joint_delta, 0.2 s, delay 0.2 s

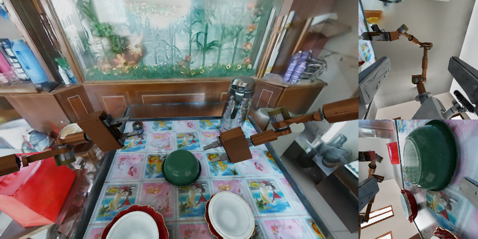R joints 55 59 -52 -75 35 -36 145, 782 -134 105, 0 88 -47, -1 -47 -88, 83. L joints -11 38 -15 -80 -14 -53 -145, 783 172 259, 1 -97 25, 0 25 97, 60. Base. Camera 399 1 597, 78 0 -62, 0 -100 0

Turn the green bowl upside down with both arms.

done
